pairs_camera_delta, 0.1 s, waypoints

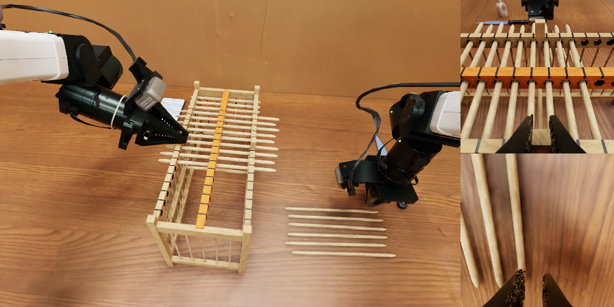R 307 99 563, 0 63 78, 4 -78 63, 14. L -92 -33 472, 90 36 26, -11 75 -65, 12. Camera 523, 2 -66 -75

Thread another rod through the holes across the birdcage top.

R: position x=+6 y=+13 z=+2 rotation rx=-0.7 ry=-0.1 rz=+0.0 grip=-1 | L: position x=+0 y=+2 z=+6 rotation rx=-0.6 ry=+0.2 rz=+0.1 grip=-12
